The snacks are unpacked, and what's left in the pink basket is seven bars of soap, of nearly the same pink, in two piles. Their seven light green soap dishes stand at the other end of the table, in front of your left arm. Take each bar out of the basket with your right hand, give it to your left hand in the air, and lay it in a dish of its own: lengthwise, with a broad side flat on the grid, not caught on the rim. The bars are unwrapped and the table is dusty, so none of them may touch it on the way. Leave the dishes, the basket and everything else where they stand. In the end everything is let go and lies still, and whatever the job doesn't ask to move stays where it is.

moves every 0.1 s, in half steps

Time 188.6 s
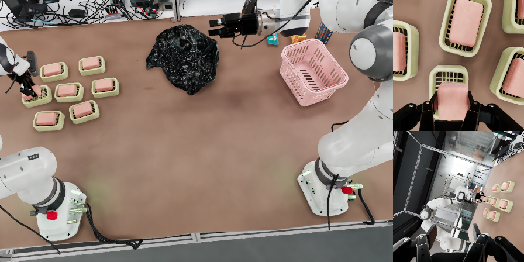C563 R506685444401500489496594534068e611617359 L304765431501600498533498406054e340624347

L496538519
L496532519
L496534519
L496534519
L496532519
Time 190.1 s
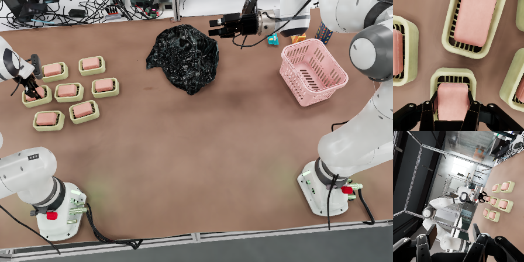C563 R506685444401500489496594534068e611617359 L303771434500600500534500406054e338627352

L499496497
L500498496
L501498494
L501498494
L501498494
L501498494
L501498494
L501498494
L501498494
L501498494
L500498496
L500498496
L499498497
L499496497
L499496497
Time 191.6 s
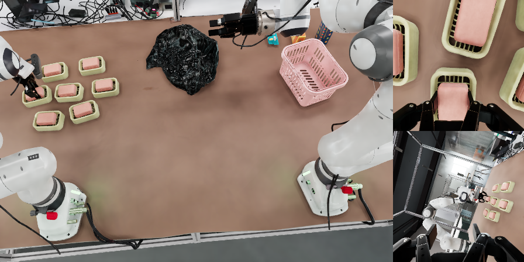C563 R506685444401500489496594534068e611617359 L303771434500600499534499406054e338627352

L501496498502502501514
L501496498502502501513
L501498498500502500513
L501498498500500500509
hold
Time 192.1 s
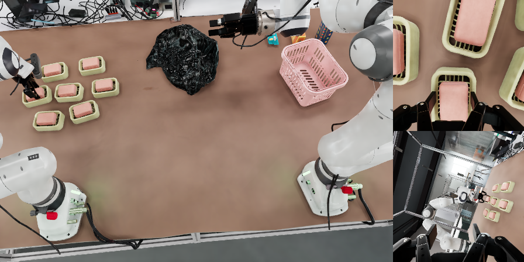C563 R506685444401500489496594534068e611617359 L303771434500600499533500406066e338627352

L502502497
L501504498
hold
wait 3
L499486502
L499472502
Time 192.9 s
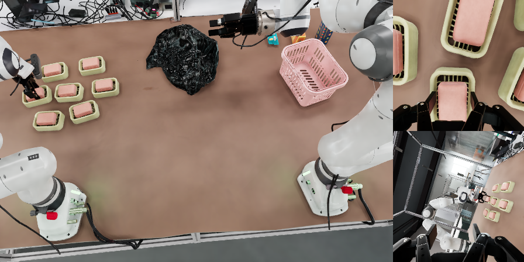C563 R506685444401500489496594534068e611617359 L303770433500600499533499406066e339626351

L502434501
L502398501
L506366501
L512350503
L525350506
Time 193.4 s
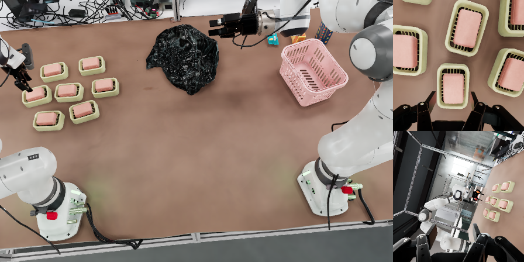C563 R506685444401500489496594534068e611617359 L304752432500600499533499406066e343620342

L534360509
L542380511
L547396514
L551408517
L555414517
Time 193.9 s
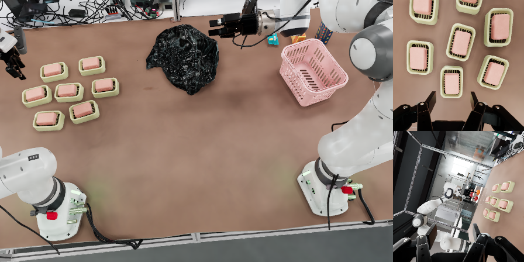C563 R506685444401500489496594534068e611617359 L311730432499600499533499406066e349614329

L559418519
L563418519
L568420520
L570420519
L570424519
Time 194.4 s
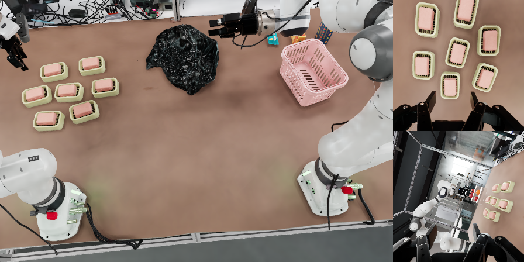C563 R506685444401500489496594534068e611617359 L321716432499600498533499406066e354612323

L569426521
L558440521
L547452519
L531472519
L522484518
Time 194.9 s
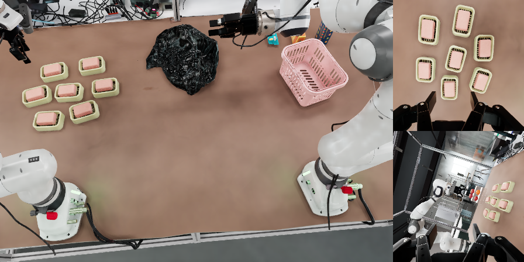C563 R506685444401500489496594534068e611617359 L328707433498600499533499406066e356611319

L517492518
L515492518
L516492519
L515494518
L514498515
L511502513
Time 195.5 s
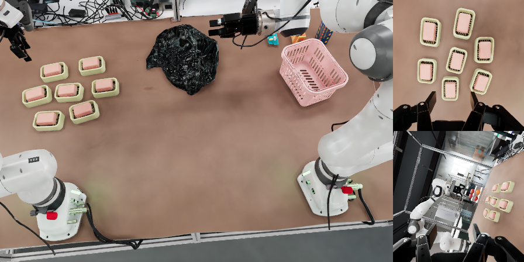C563 R506685444401500489496594534068e611617359 L330705434499600499533500406066e356611319

L505506510
L501506505
L500504504
hold
hold
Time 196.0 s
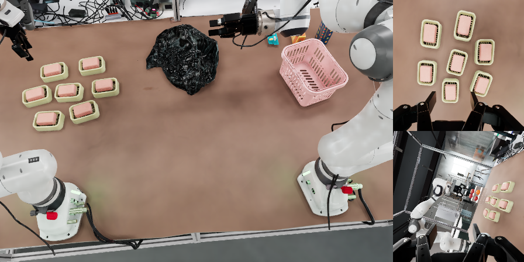C563 R506685444401500489496594534068e611617359 L331706435500600499534499406066e356612321

hold
L498498496
L498498496
L498500496
L498500496
L498500496
L499500497
L500500496
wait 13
